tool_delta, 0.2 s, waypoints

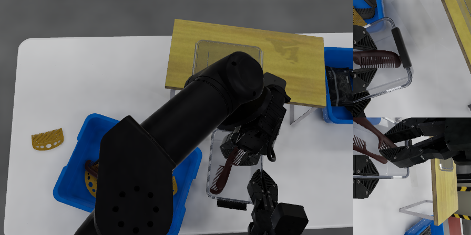R 229 741 111, 8 57 81, 99 5 -13, 4. L 171 729 159, -7 99 -11, 89 1 -45, 32. Camera 869, 4 94 33, 100 -4 0

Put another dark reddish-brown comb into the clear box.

R500500500500500500496 L503503528499500500487
